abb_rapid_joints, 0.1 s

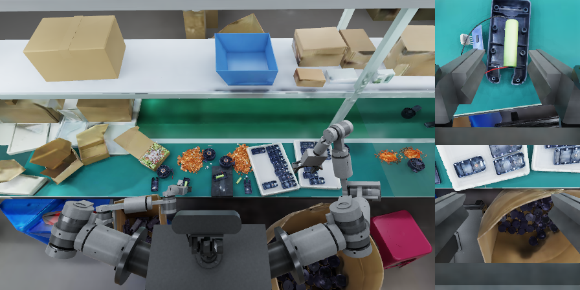R joints 131 -52 -82 -99 51 138 28, 407 -469 296, 2 2 -100, -2 -100 -2, 74. L joints 63 82 -25 -86 -2 76 -78, 436 193 28, 46 -6 -88, -14 -99 0, 43. Camera -162 -30 1439, 54 1 -84, 0 -100 -1
T_ROB_R: MoveAbsJ [130.7,-52.0,-81.6,-99.3,51.5,138.2,28.2], vmax, fine, tool0;
T_ROB_R: g_MoveTo 74.2;
T_ROB_L: MoveAbsJ [62.8,82.2,-24.6,-86.4,-1.9,75.9,-78.0], vmax, fine, tool0;
T_ROB_L: g_MoveTo 43.1;

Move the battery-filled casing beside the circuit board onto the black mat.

T_ROB_R: MoveAbsJ [130.7,-51.7,-81.5,-99.0,51.5,138.1,28.0], vmax, fine, tool0;
T_ROB_L: MoveAbsJ [60.4,81.6,-25.1,-92.2,-4.8,80.5,-73.6], vmax, fine, tool0;
T_ROB_L: g_MoveTo 38.8;
